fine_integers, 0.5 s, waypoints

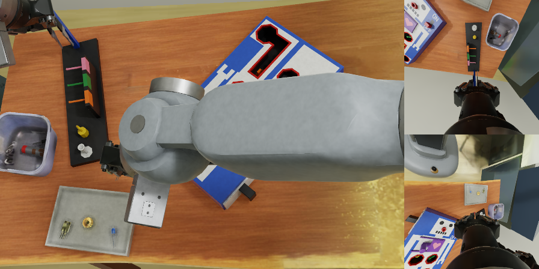R 397 98 76, 15 50 -85, 4 86 52, 5. L 625 233 131, 40 10 -91, -24 97 0, 16. Camera 152 -199 850, 36 21 -91, 8 -98 -19
39732,9839,7628,1248,28999,8001,494,62538,23312,13099,-3246,26967,702,1636

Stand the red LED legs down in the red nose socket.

41227,5254,8951,-3348,26560,4962,116,62538,23313,13099,-3238,26973,705,1639
